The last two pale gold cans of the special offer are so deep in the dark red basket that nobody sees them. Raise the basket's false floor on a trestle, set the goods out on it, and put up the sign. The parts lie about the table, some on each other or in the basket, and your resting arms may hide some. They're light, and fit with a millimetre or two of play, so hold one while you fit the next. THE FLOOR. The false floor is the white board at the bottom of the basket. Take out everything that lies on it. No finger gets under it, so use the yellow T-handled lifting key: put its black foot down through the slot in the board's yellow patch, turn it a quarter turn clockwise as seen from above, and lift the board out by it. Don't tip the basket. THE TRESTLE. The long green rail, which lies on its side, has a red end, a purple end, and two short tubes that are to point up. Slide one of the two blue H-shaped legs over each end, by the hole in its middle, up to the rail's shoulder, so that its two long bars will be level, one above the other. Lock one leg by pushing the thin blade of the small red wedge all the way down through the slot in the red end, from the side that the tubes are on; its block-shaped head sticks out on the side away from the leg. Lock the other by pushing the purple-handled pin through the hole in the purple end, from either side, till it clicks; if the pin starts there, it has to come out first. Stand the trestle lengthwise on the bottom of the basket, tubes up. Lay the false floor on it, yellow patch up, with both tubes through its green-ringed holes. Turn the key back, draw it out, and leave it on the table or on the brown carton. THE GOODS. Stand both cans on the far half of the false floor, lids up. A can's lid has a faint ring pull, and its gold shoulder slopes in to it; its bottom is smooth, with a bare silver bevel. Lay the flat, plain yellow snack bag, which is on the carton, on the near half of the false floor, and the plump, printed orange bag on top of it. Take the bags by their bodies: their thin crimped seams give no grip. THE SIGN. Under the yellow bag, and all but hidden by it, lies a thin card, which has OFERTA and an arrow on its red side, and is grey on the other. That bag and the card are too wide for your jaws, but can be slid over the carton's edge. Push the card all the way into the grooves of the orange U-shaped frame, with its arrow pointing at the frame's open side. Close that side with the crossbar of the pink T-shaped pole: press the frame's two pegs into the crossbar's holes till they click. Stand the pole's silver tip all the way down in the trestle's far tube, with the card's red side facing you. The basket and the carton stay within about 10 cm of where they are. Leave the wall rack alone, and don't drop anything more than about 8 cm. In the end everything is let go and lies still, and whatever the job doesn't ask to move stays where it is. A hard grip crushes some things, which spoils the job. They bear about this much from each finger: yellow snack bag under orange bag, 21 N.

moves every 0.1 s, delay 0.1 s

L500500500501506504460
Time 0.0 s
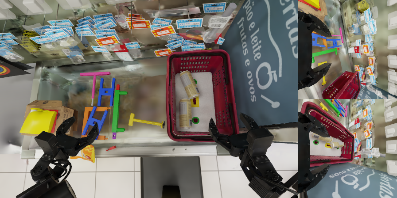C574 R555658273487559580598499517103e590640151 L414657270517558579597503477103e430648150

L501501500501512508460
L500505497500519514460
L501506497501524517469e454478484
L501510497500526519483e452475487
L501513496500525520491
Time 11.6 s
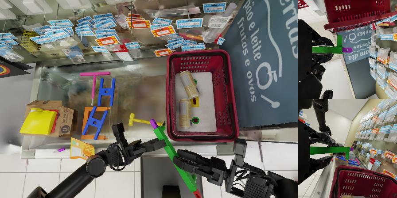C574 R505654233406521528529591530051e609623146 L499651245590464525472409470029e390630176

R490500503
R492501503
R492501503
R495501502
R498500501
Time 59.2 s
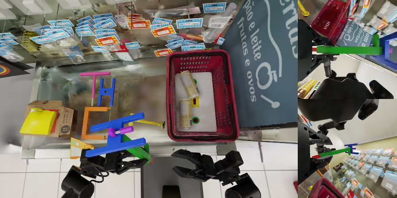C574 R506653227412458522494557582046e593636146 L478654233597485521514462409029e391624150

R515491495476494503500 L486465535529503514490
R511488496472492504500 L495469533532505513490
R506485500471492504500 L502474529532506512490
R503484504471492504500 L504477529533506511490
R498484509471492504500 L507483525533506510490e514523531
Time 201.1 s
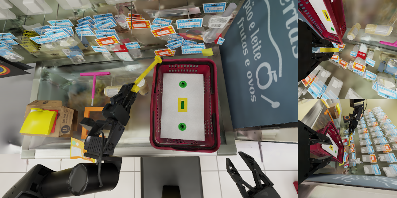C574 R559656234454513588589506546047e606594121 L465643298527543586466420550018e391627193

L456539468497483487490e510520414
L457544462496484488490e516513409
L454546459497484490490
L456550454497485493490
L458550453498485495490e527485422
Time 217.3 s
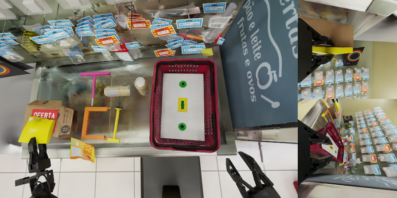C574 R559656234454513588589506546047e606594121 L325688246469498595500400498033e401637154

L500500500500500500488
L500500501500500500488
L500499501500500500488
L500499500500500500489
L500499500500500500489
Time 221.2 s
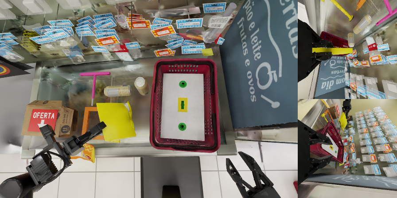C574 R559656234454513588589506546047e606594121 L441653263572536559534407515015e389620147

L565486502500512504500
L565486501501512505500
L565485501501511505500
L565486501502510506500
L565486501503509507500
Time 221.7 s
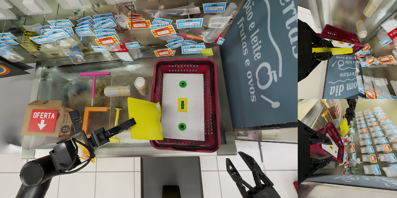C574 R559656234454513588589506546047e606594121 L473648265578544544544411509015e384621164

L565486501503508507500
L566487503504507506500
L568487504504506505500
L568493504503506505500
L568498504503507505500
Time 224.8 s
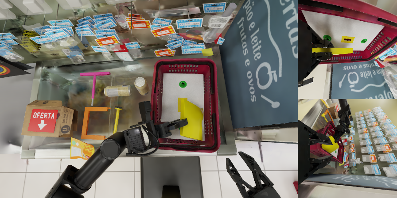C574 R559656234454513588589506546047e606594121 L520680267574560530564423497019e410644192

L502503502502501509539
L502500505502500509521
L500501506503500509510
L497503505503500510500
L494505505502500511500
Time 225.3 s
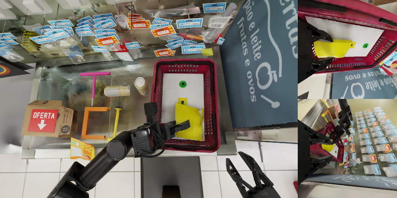C574 R559656234454513588589506546047e606594121 L519687266560574530578437496062e414645195

L495504505502500511500
L493497506502500510500
L492489506502500509500
L496488506502500504500
L502491504
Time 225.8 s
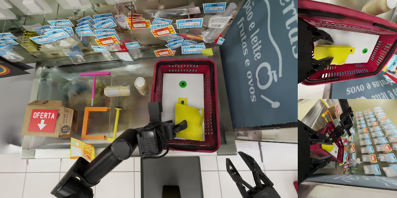C574 R559656234454513588589506546047e606594121 L514689267544584531589455496062e417645198

L502495503
L502495503
L502495503
L502495503
L501496503
L501497502
L500498502
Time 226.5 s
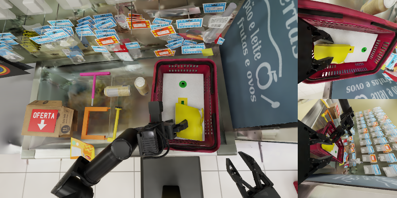C574 R559656234454513588589506546047e606594121 L514687267545584532589454495062e417644199

hold
hold
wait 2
L495487497
L490473493
L479458492501504500500
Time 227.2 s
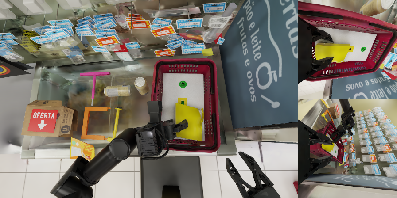C574 R559656234454513588589506546047e606594121 L513683266545583532589454495062e415643199

L472450489502508500500
L459450498507510499500
L453454501509511496500e442460499
L445461504510511494500e436452486
L441466504512511494500
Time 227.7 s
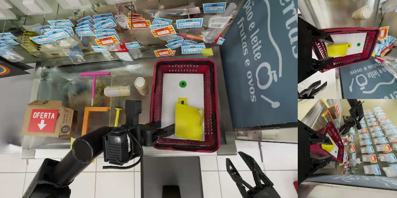C574 R559656234454513588589506546047e606594121 L498658261557577529582448476062e398632198

L444476504511509494500
L450484502510508495500
L456490501509507495500
L459493500509507495500
L464497499508506495500
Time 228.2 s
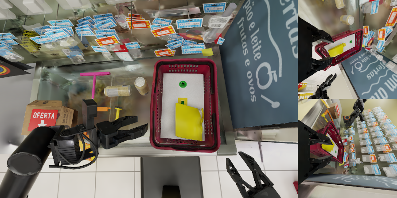C574 R559656234454513588589506546047e606594121 L476644262573561532567446449062e380617184

L469498500508505495500
L474499500508505495500
L476499500507504496500
L476502498508504497500e499497474
L474504498509505498500e497492472
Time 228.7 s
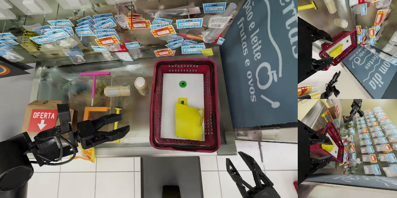C574 R559656234454513588589506546047e606594121 L461641263581549533557452433062e383621171

L466514493510508500500
L459518494513509502500
L454532490513510508500
L451541487513510512500
L452548483509510517500
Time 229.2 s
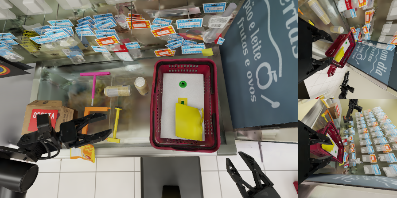C574 R559656234454513588589506546047e606594121 L442648261583546531545476414062e382617157

L453551482506510521500
L456551480504511524500
L457552478502510526500e496489493
L458550475499510527500e496488494
L459548474498511526500
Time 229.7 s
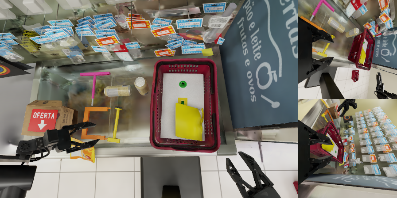C574 R559656234454513588589506546047e606594121 L418673252563575523532502405062e380611152

L458546473497512526500
L458547471496511527500
L458545469494512526500
L458544467493513525500
L459538470494512522500
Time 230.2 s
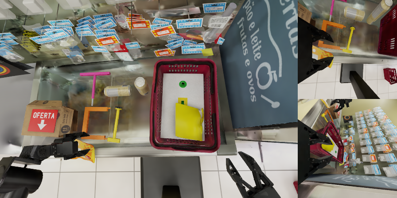C574 R559656234454513588589506546047e606594121 L396695239523597509509507401062e377603153

L463534471494512519500
L474523479496510513500
L485514485497508508500
L493507492498504504500
L498504495
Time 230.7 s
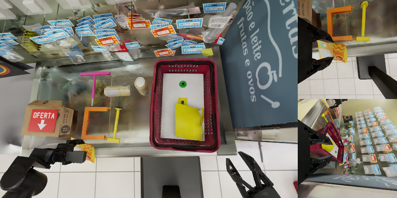C574 R559656234454513588589506546047e606594121 L382706230499600501492501400062e375598155

L499502497
L499501498
L499501498
L499501498
hold
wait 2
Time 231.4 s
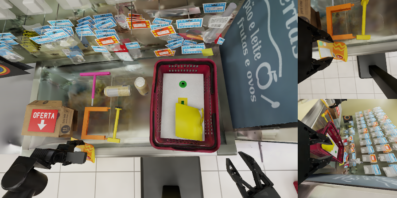C574 R559656234454513588589506546047e606594121 L382707229499600500491500400062e374598156

hold
L501501499500501503540
L503502498500501505540
L505506498500501502531
L503509498500501500513
L500514500
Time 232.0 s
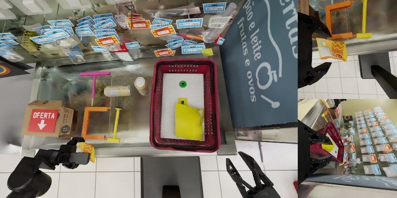C574 R559656234454513588589506546047e606594121 L382709228494600500490499401102e374598157

L500518502
L499523502
L499525503
L499518503
L499509505
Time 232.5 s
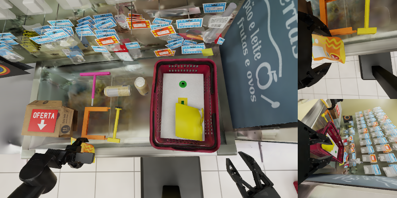C574 R559656234454513588589506546047e606594121 L382720227494600499490499401103e373598164

L499506505
L500507504
L501504504
L501501504
L501499504
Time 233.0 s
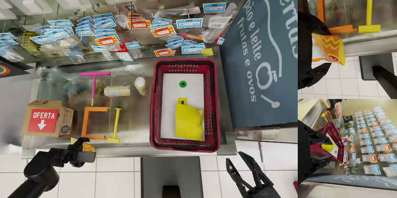C574 R559656234454513588589506546047e606594121 L381724228494600499490499401103e373600166

L501499502
L501499502
L501500502
hold
hold
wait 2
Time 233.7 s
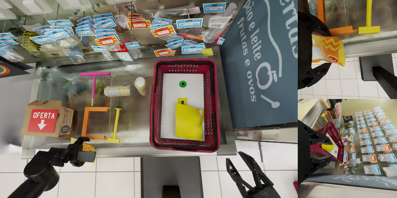C574 R559656234454513588589506546047e606594121 L382724228494600500490499401103e373600166

L500500500500500500460
L500500500500500500460
L500500500500500500460
L500500500500500500460
L500500499499500500460
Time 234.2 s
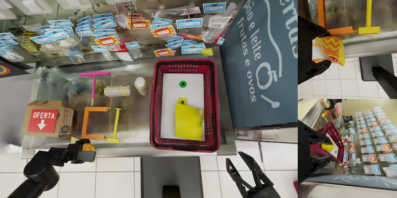C574 R559656234454513588589506546047e606594121 L382723229494600500490500401079e373600166

L500500499499500500460
L500500499500500500460
hold
hold
hold
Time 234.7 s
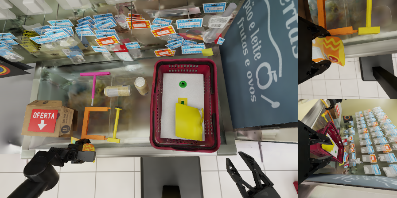C574 R559656234454513588589506546047e606594121 L382723229494600500490500401078e373600166

hold
L500492499
L500483499
L500470500500500500460
L501462498500500500460
L511466496500500499460
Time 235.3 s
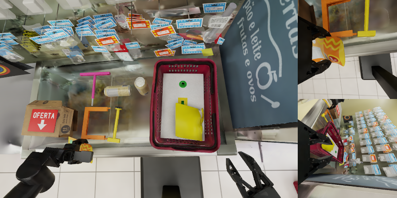C574 R559656234454513588589506546047e606594121 L382714229494600500490499401076e372597163

L522472495500499497490
L541473496500498494490
L554473497500497493490
L562474498499498491490
L563474500500498490490
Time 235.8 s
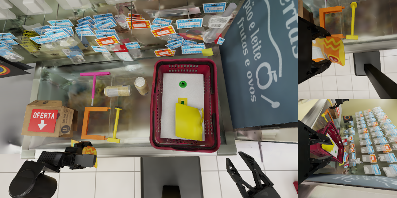C574 R559656234454513588589506546047e606594121 L400700226503600497493497400075e375597155

L562472503501498490490
L562470504500499490490
L561468508501500490490
L560466511502501490490e498508526
L556465512503502491490e498507532
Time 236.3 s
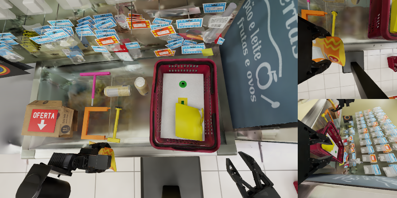C574 R559656234454513588589506546047e606594121 L431687225521598495497496400075e374600161

L553464515503503492490
L545466516504503494490
L537468519506504496490
L538468520506504495490
L540466520506505495490
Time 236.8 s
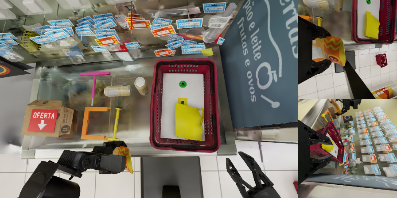C574 R559656234454513588589506546047e606594121 L454673228531595495493497400075e374605178

L544463522507507495490
L546461523507508495490
L548458525508511496490
L550456527509514498490
L551455531511518500490
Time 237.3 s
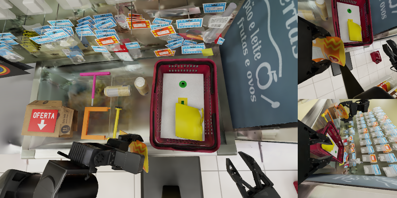C574 R559656234454513588589506546047e606594121 L475657236536593495480503402075e385614203

L552454532512521502490
L551459534513526505490
L551464534513530507490
L546475530511531509490e543452546
L542483527510531509490e540451537
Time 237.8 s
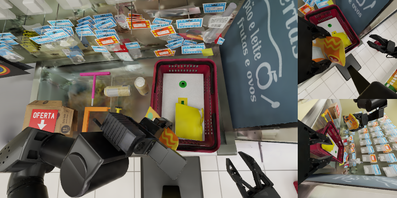C574 R559656234454513588589506546047e606594121 L499641249526596495438513422075e407604234

L535492527510530510490
L535502524508530511490
L533516518506531511490
L533525515505531510490e548477514
L529540511503530509490e546483510
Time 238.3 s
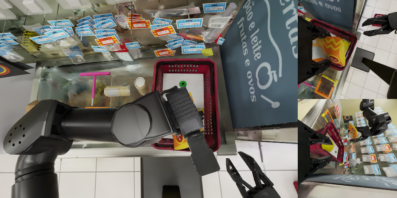C574 R559656234454513588589506546047e606594121 L516644260505600498405505471075e427591247

L524548511503529509490
L514558507502518505490
L508563501500509502490
L501561497499504501490
L501556497
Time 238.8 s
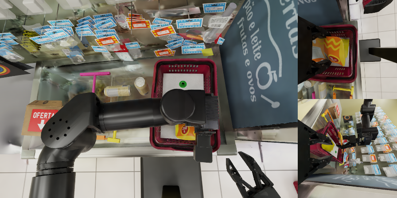C574 R559656234454513588589506546047e606594121 L524672264496600501400496505075e444593249

L501541497
L501529497
L503515498
L502508499e501513496
L503504500e500512496
